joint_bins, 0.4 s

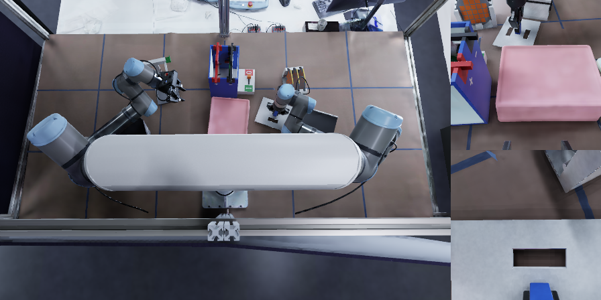R joints 37 -76 103 -79 114 -277, 421 -311 45, -1 0 -100, -37 -93 0, 23. L joints -54 -109 -110 -125 -145 18, 434 205 302, -6 -57 -82, -99 11 0, 52. Camera -141 -15 1607, 21 1 -98, -1 -100 -1

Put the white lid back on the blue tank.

131 128 136 119 130 126 0 128 128 128 128 128 128 151
